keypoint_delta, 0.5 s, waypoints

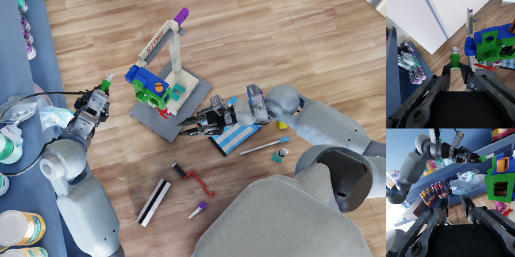R -34 1034 292, -96 17 -22, -16 33 93, 28. L -260 1010 407, 12 56 82, 84 38 -38, 23. Camera 1433, 0 96 27, 100 0 0

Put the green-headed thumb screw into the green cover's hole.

R500500500500498496499501504 L546486479512520471553542461
